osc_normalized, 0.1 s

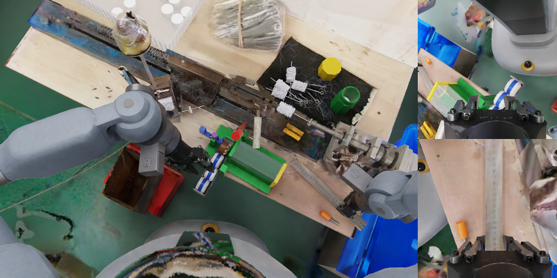R 227 -384 16, 0 -1 -100, 76 -65 1, 30. L 274 16 153, -17 -44 -88, -9 90 -43, 44. Camera 116 -6 1044, 27 2 -96, 7 -100 0

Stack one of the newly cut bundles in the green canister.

[0.000, 0.000, 0.000, 0.000, 0.000, 0.000, 0.72, -0.016, 0.004, -0.046, 0.063, -0.055, -0.080, 0.15]
